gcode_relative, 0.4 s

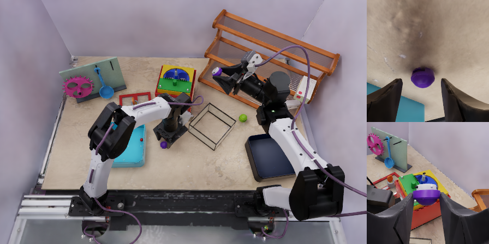R 375 -129 342, 59 80 8, 79 -60 13, 35. L 268 64 23, 0 0 -100, -68 -73 0, 53. Camera -155 3 963, 48 -2 -88, 0 -100 2

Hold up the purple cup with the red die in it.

T1 G91 G1 X0.0 Y0.0 Z0.0 A0.0 B0.0 C0.0 S0.0
T2 G91 G1 X0.3 Y-0.3 Z0.0 A0.0 B0.0 C0.0 S53.1
